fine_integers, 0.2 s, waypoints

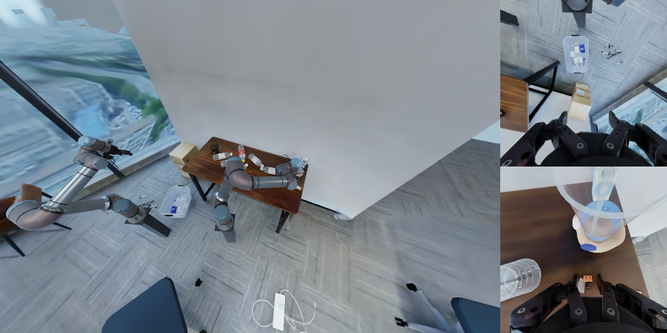R 385 -995 22, 18 -10 -98, -48 -88 0, 42. L 370 469 261, 48 0 -88, -2 100 -1, 87. Camera -422 -669 1125, 65 5 -76, 7 -100 0
38501,-99456,2163,29824,-7540,3116,4237,37012,46947,26146,-253,26384,-95,8730

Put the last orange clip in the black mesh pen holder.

38411,-99549,1773,29842,-7521,3103,168,37013,46947,26147,-253,26384,-95,8736
